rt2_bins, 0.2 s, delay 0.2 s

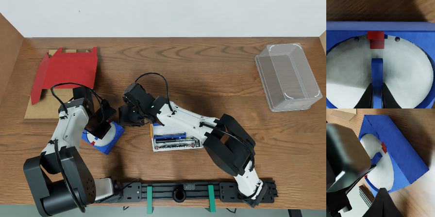R 260 239 99, -11 75 -65, 8 -65 -76, 0. L 238 323 60, 0 4 -100, -53 -85 -3, 10. Camera 32 53 820, 37 2 -93, 0 -100 -2

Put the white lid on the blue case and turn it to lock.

0 128 128 128 128 128 128 255 127 128 128 128 128 128 255
